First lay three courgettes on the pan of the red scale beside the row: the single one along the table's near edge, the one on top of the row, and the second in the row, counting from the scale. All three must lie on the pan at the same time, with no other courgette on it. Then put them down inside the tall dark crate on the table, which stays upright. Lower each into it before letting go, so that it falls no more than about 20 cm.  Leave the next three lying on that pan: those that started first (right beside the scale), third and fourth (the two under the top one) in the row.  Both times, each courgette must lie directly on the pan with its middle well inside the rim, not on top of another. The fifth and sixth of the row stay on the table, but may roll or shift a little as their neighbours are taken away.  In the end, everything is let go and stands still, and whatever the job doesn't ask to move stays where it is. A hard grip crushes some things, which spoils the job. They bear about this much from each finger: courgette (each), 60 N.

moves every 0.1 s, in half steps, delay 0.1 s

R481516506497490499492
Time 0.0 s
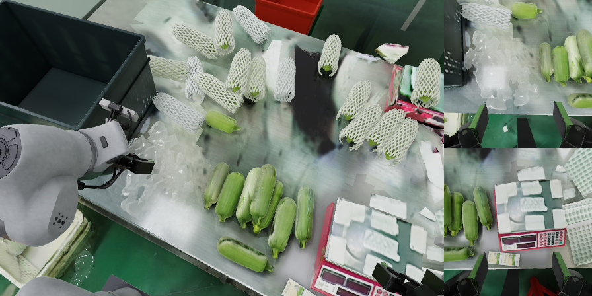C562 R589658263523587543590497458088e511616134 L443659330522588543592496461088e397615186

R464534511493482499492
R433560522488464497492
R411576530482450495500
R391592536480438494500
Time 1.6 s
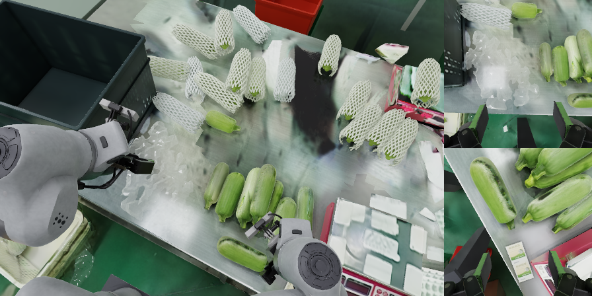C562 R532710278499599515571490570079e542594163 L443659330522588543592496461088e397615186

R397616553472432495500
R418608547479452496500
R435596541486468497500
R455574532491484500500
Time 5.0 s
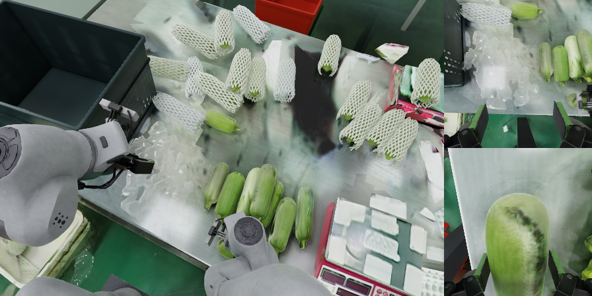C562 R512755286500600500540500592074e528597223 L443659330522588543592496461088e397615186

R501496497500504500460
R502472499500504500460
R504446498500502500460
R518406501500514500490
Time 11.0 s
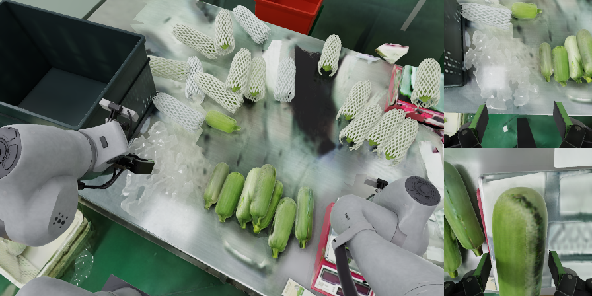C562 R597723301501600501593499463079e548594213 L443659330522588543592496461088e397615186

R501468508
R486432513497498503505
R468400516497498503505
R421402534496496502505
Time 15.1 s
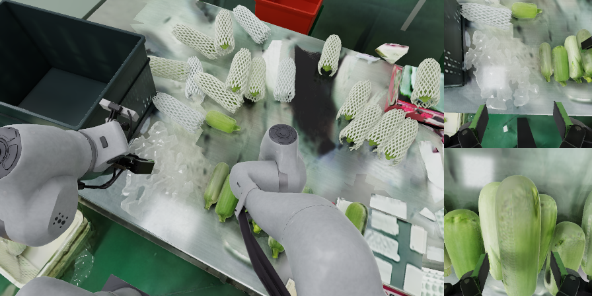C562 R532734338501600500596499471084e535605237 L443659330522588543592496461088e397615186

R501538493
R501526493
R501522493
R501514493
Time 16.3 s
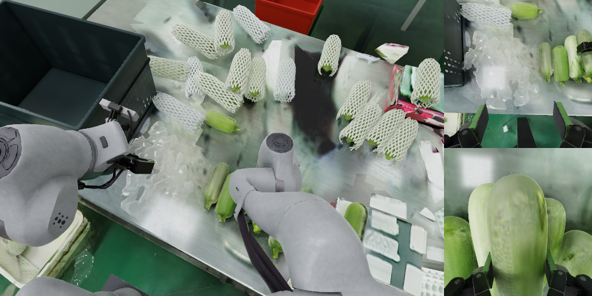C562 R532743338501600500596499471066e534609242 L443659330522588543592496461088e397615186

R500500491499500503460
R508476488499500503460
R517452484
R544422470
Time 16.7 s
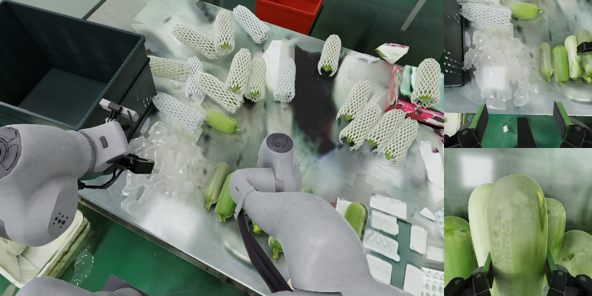C562 R532743338501600500596499471066e535608241 L443659330522588543592496461088e397615186

R569394457498502501490
R603374440
R624364429501500502490
R637370419
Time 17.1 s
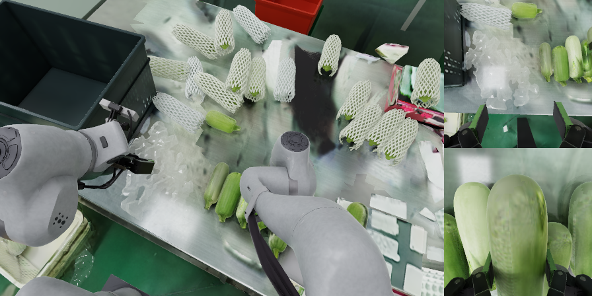C562 R543735334501600499595499468066e538604235 L443659330522588543592496461088e397615186

R641378413
R638390410501498502490
R635396413
R634398416501498502490
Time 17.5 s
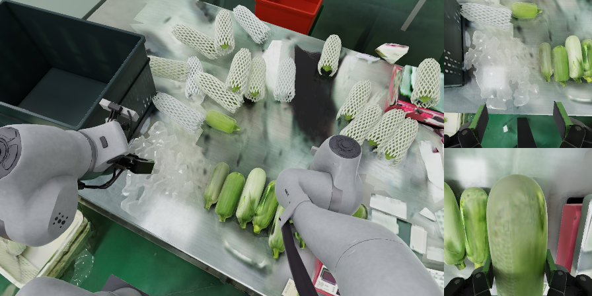C562 R565721322501600499594499466066e543597222 L443659330522588543592496461088e397615186

R635398420
R638398421501498502490
R640398422
R642410421502498499490
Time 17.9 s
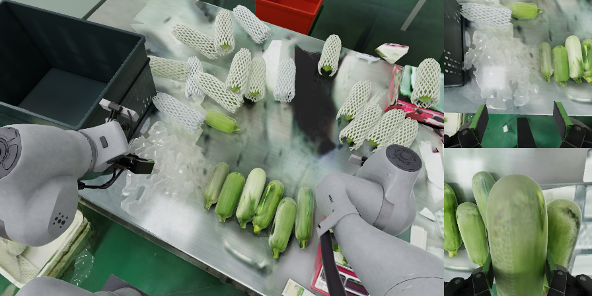C562 R587711310500600499593500463066e546593212 L443659330522588543592496461088e397615186

R645420422
R632460432
R619494442500496500490
R580524463
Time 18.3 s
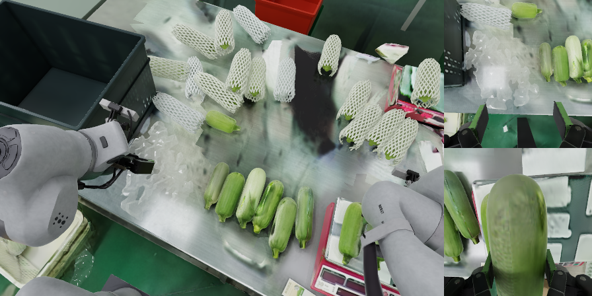C562 R609706298500600500592500461066e549592207 L443659330522588543592496461088e397615186

R551546487
R527546506502494499490
R514536518502494499490
R509514520503494501490
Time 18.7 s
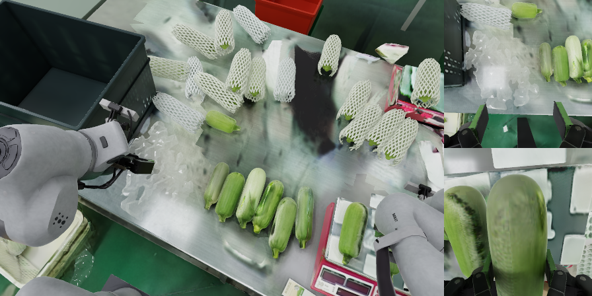C562 R616713292500600498592499461066e551593209 L443659330522588543592496461088e397615186

R509494520504494500490
R507480521505494502490
R505476522505494502490
R505474522505494502490
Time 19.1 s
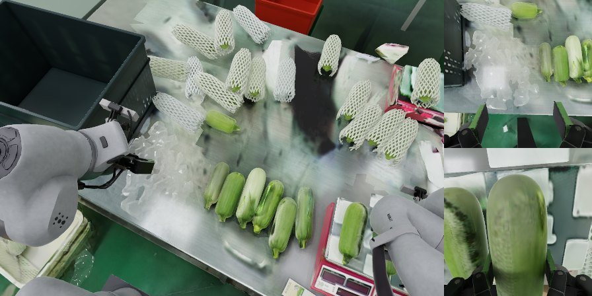C562 R617717292501600497592498461066e552594211 L443659330522588543592496461088e397615186

R505474522505494502490
R506476519505496502490
R504480514
R501488506
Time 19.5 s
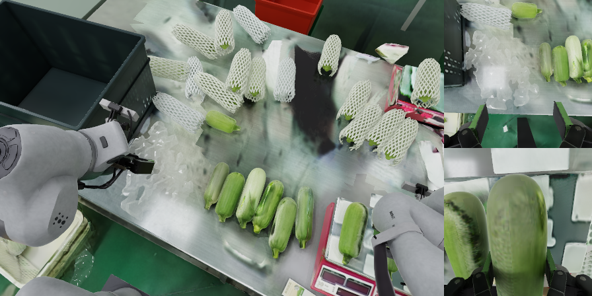C562 R618715294501600500593499463066e552594211 L443659330522588543592496461088e397615186

R497494499
R498498494
R498500494
R498500496
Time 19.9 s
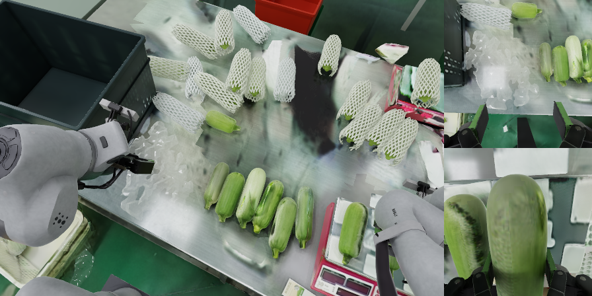C562 R618714295500600500593500463066e552594211 L443659330522588543592496461088e397615186

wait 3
R499524498
R497550499
R499562498
R503570501
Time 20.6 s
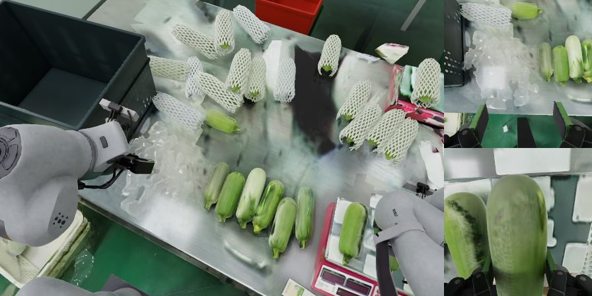C562 R617715294499600500593501463066e552594212 L443659330522588543592496461088e397615186

R505566502
R506556504
R507540506
R506526504
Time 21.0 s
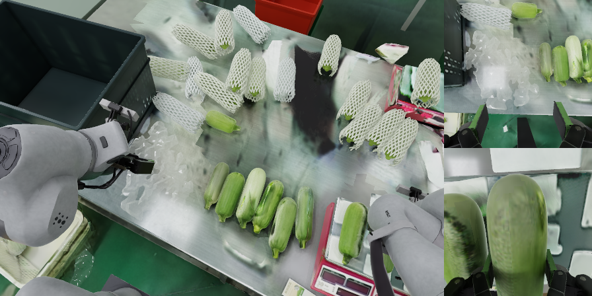C562 R617723294499600499593501463066e554595215 L443659330522588543592496461088e397615186

R506518504501498497514
R506514504501498497511
R506514504501500497511
R506514504501500497508
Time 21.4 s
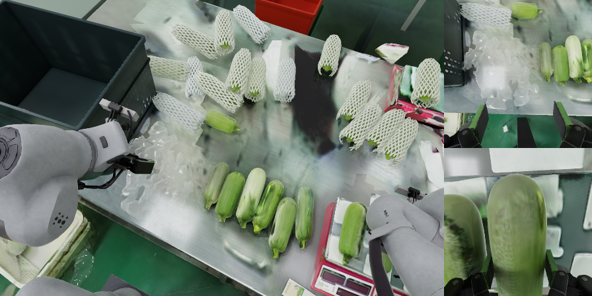C562 R617723294499600499593501464073e554596216 L443659330522588543592496461088e397615186

R502488499
R497460499
R478418501498500496500
R457380501
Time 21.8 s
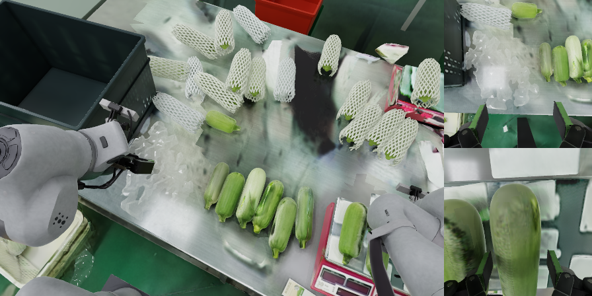C562 R618722296500600501593500464076e553595215 L443659330522588543592496461088e397615186

R405382506493500490500
R360400513492502486500
R324454517490502482500
R311504516489502481500
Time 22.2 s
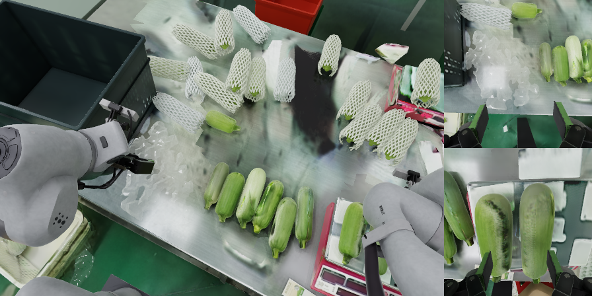C562 R606705301503600500594497465076e548592207 L443659330522588543592496461088e397615186

R315544510489502481500
R325562508489502479500
R335572512493502479500
R340576519493502479500
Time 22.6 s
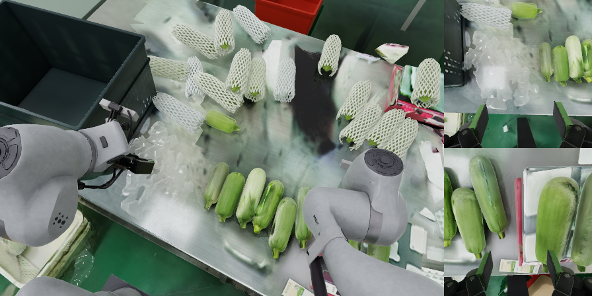C562 R576709305510599495593489466076e542591205 L443659330522588543592496461088e397615186

R359592522493502479500
R373608524493502479500
R413616520495502483500
R446620517496502486500
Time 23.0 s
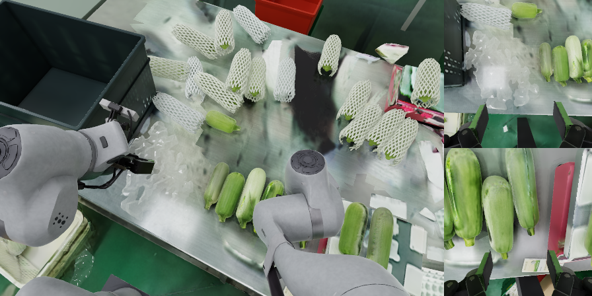C562 R552719308518598493592481467076e539592211 L443659330522588543592496461088e397615186

R481598512498502490500
R500576511499502492500
R506544508499502492500
R508524509500502491500
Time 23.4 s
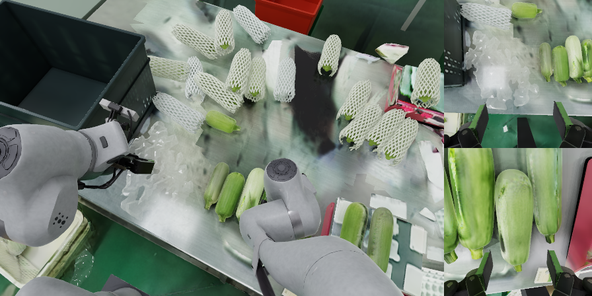C562 R546733308519598491592479468076e538596220 L443659330522588543592496461088e397615186

R509510507500502491500
R509508507501502493500
R509508505501504493500
R508510503501504493500
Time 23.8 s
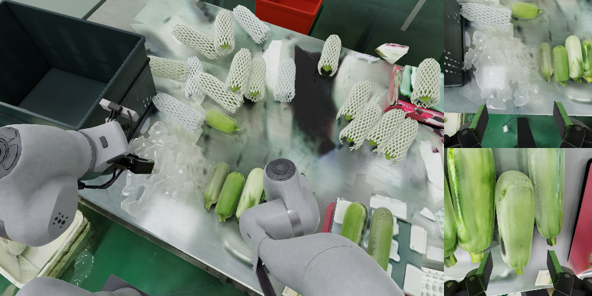C562 R546734309520598491592478468076e538596222 L443659330522588543592496461088e397615186

R505510502499502494500
R503510501
R499508503
R499504503
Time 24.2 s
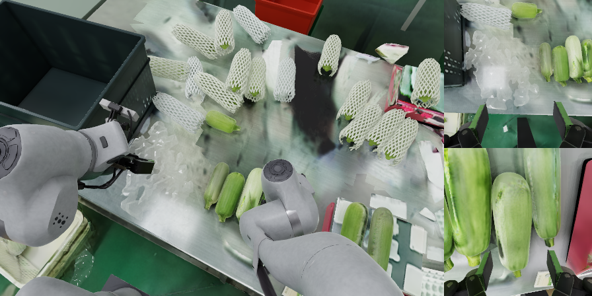C562 R547735309523597491591476467076e538597223 L443659330522588543592496461088e397615186

hold
hold
hold
hold
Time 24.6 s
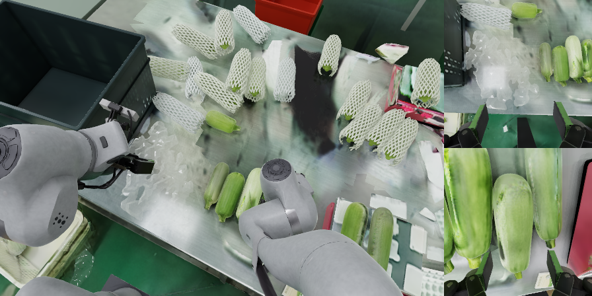C562 R547735310523597491591476467076e538597224 L443659330522588543592496461088e397615186

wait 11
R499520483503500507500
R497542468506498515500
R499566463507498521500
R500580461507496525500
R503574472504498520500
R504564485504498514500
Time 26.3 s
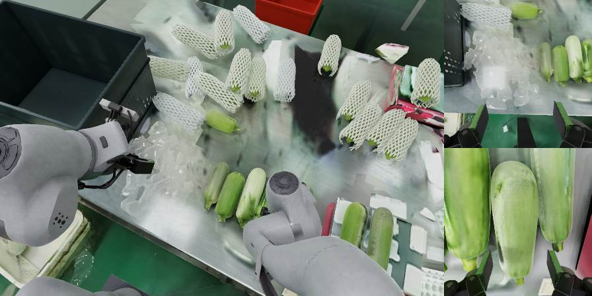C562 R547743305516598494593483467076e539597224 L443659330522588543592496461088e397615186

R500552496502500510500
R498544501501498508500
R500542500501498506500
R503540501
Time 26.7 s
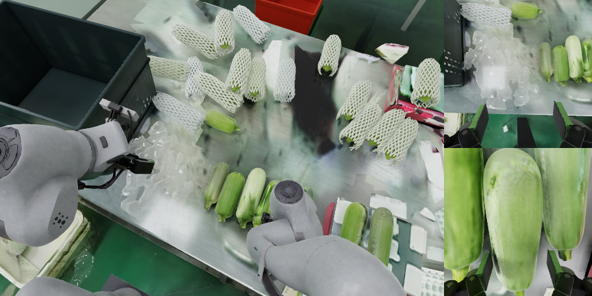C562 R548750304514599495593485467076e540599228 L443659330522588543592496461088e397615186

R503532503
R504524505
R502516506
R503512507
